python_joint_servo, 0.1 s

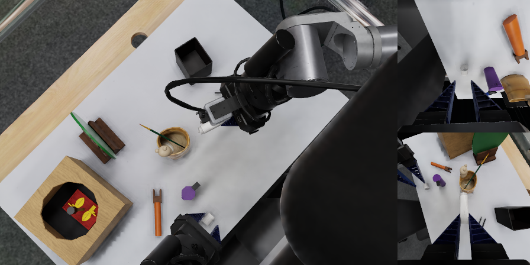R joints -10 -44 37 -120 -43 64 -114, 254 -100 134, 17 47 -86, 94 -34 0, 20. L joints -2 46 -54 -112 40 47 -47, 121 86 51, 0 -42 -91, 100 0 0, 39. Camera 176 60 995, 11 -12 -99, -74 -68 0
right.servo_j([-0.167, -0.769, 0.642, -2.094, -0.752, 1.121, -1.989])
right.gripper.move(0.020)
left.servo_j([-0.033, 0.808, -0.934, -1.949, 0.690, 0.827, -0.822])
left.gripper.move(0.039)

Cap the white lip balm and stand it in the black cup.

right.gripper.move(0.000)
left.servo_j([-0.034, 0.808, -0.935, -1.945, 0.688, 0.825, -0.820])
left.gripper.move(0.040)
